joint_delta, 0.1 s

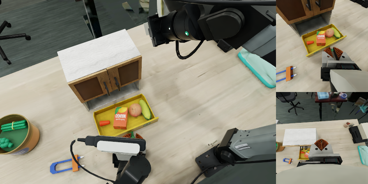R joints 24 82 95 -59 21 20, 372 -154 326, 74 -5 -67, -7 -100 0, 0. L joints -66 74 10 23 -25 -21, 193 13 32, 67 -45 -59, -55 -83 0, 14. Camera 66 58 659, 41 -21 -89, -46 -89 0

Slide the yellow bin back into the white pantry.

L534512521509516525486
